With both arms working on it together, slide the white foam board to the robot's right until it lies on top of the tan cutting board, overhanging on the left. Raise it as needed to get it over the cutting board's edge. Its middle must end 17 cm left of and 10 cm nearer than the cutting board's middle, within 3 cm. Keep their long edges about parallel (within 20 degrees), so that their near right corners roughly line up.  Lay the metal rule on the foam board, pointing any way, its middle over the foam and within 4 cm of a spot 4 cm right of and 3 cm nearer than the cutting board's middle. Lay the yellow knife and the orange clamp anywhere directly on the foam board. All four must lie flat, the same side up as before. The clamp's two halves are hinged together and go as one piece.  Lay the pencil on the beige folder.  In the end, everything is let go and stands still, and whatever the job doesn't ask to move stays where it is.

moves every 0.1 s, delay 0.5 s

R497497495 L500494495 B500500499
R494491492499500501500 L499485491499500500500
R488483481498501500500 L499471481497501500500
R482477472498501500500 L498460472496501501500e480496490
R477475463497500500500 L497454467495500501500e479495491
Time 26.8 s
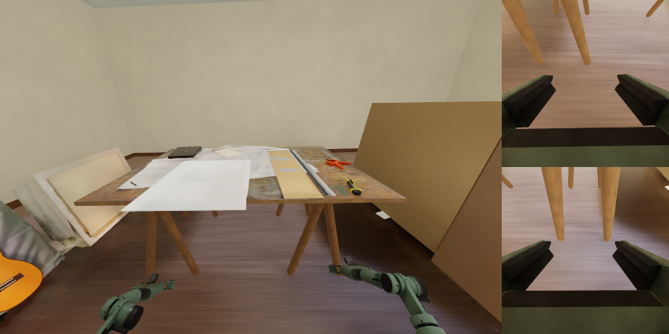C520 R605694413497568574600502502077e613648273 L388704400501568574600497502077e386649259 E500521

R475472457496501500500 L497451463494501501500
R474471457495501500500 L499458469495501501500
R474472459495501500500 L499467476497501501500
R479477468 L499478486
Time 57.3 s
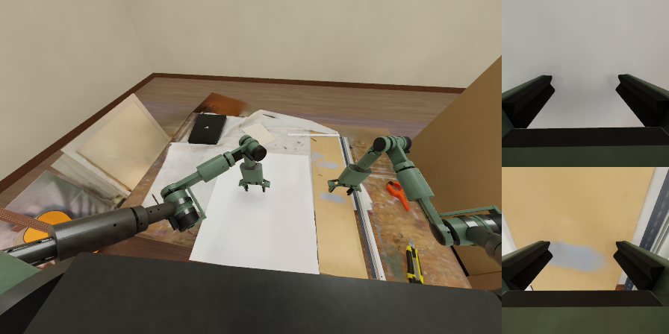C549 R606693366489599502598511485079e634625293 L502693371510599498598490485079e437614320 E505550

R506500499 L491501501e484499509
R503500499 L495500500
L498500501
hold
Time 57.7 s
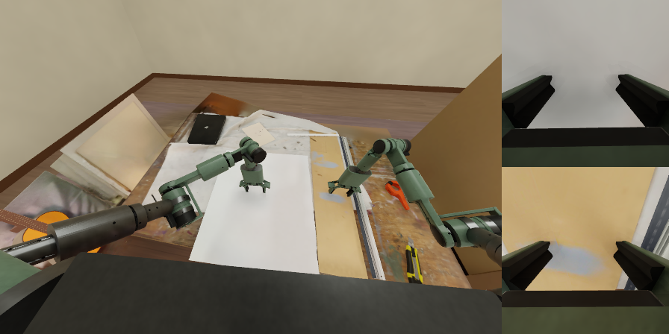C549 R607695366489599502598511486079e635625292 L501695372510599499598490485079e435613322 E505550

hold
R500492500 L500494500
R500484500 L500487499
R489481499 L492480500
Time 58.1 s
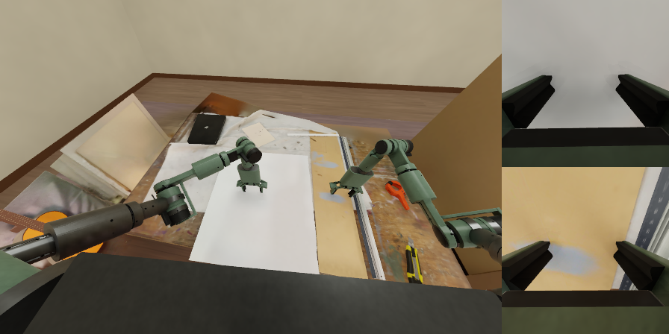C549 R609696366489599501598511486079e636625291 L498695373510599499598490485079e430613324 E505550

R477479498 L485477500
R458488495 L468487499e464506507
R443498493 L453498497e451511504
R436501492500500500500 L441503498
R434501493 L440502497
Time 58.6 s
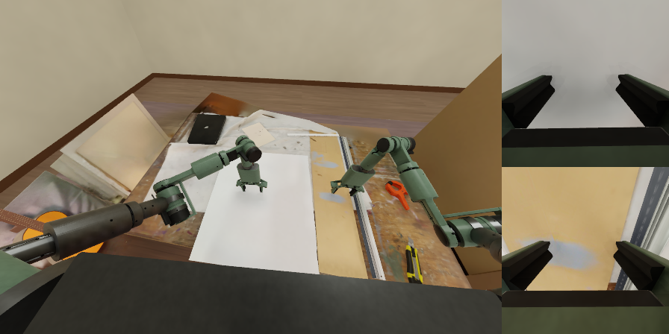C549 R608692365489599501598511486079e635625292 L497692372510599499598490485079e428613324 E505550

R445501494 L441502497
R458500495 L444502497
R473500497 L455502497500501500500
R486500498 L465502497
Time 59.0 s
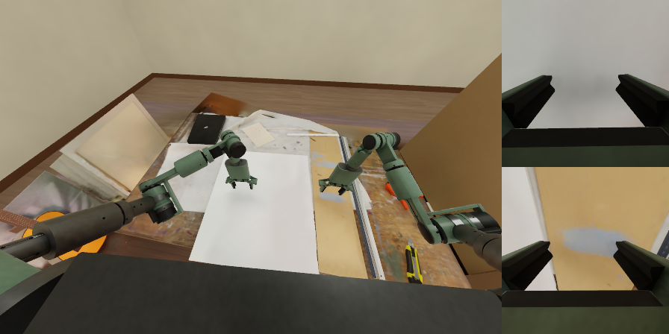C549 R589687363489599501598511485079e626626294 L482686372511599499598489485079e414616326 E505550

R494500499 L478501499
L487500500
L495500500e500503497
Le503503497
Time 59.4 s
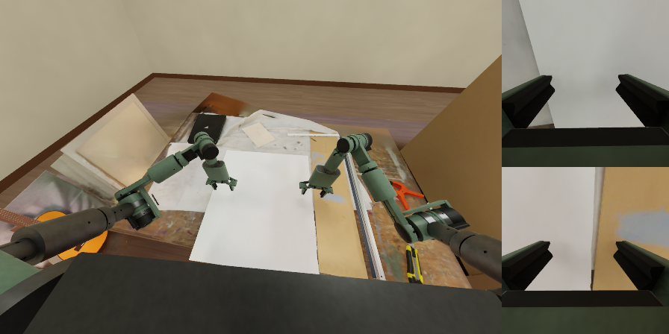C549 R568688361489599502598511485079e613628296 L458687371510599499598490485079e394621323 E505550

hold
hold
hold
R499508500500501497500 L498507500
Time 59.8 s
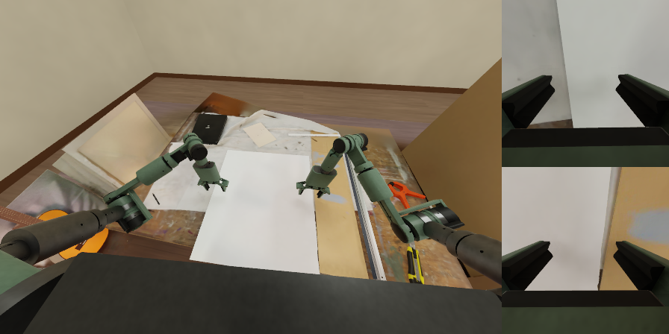C549 R566687361489599501598511485079e611628296 L450687370510599499598490484079e387622321 E505550

R499515500499501495500 L497515500
R498516500499500496500 L497516500
R499514500500501497500 L498515500
R499511500 L498512500
R499509500 L499509500
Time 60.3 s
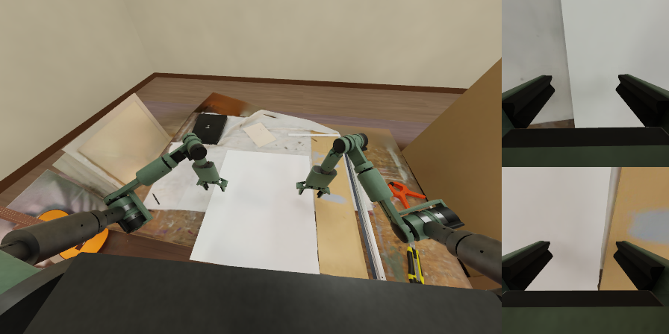C549 R566688361490599502598510484079e610628296 L450688371510599499598490484079e387622320 E505550

R500508500 L500507500
R500507499 L500507500
R500504500 L500504500
hold
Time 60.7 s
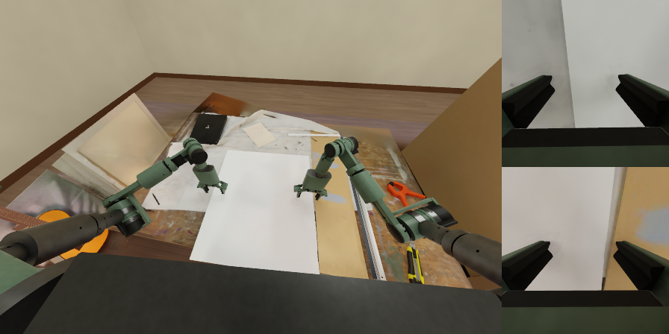C549 R565694361495600501598505483079e608628296 L448694371511599499598489484079e386624318 E505550

hold
R500501500500499500495
R500500500500499500495
R497500500 L500502500
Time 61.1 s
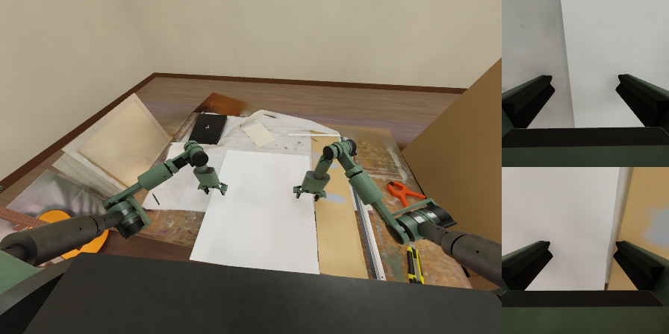C549 R565697361495600501598505483079e607629296 L448697371511599499598489485079e386624317 E505550

R494501501500500500506 L501503500
R493501501 L501502500
R491500501 L500501500499501500496
R490500502 L500500500499501500505
R489501502
R492500501500500502500
R500500500500500500500 L500500500 B500500500
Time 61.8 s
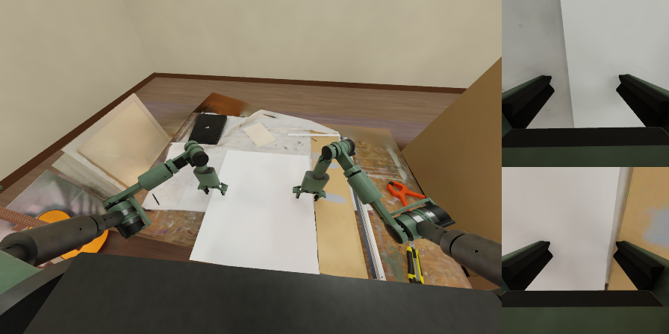C549 R565697361497600501598503482079e606629296 L448697371510599499598490485080e386624317 E505550

R500500500500500500500
R499506500
R504503499
R506502499
